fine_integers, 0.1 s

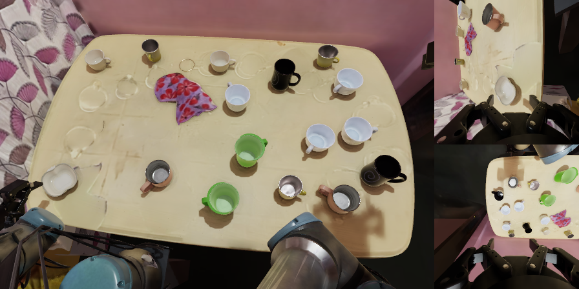R 370 -312 424, 48 -2 -88, 0 100 -2, 87. L 175 520 73, 62 -3 -78, -78 7 -62, 88. Camera 75 9 746, 39 7 -92, 9 -100 -4
36981,-31156,42410,-75,26451,-285,8733,17489,52006,7260,-17574,19053,-6454,8760

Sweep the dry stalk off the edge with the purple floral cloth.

36981,-31156,42411,-74,26451,-285,8733,15950,51568,6715,-18066,18348,-6715,8760
